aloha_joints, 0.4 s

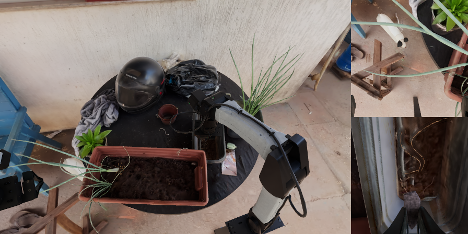R joints 15 105 92 -74 5 36, 345 -235 140, 8 -8 -99, -37 -93 4, 12. L joints 13 77 98 -84 6 11, 274 356 310, 47 1 -88, 1 -100 -1, 98. Camera 37 -3 800, 55 -17 -82, -30 -95 0
[0.226, 1.342, 1.713, -1.465, 0.096, 0.194, 1.00, 0.254, 1.829, 1.604, -1.290, 0.094, 0.636, 0.12]

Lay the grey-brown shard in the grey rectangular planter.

[0.226, 1.342, 1.713, -1.465, 0.096, 0.194, 1.00, 0.209, 1.778, 1.399, -1.099, 0.069, 0.593, 0.00]
